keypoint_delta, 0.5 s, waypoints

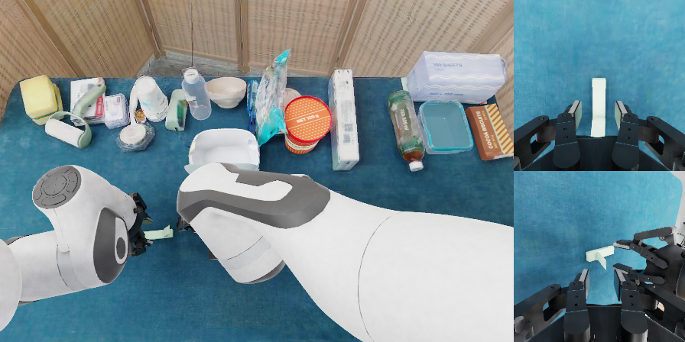R -135 721 155, -67 74 3, -74 -67 -7, 30. L -248 779 155, 8 100 1, -10 0 99, 40. Camera 835, 1 93 36, 100 -1 0

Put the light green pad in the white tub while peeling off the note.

R500500500503503500496497499 L502535501499499495499499504
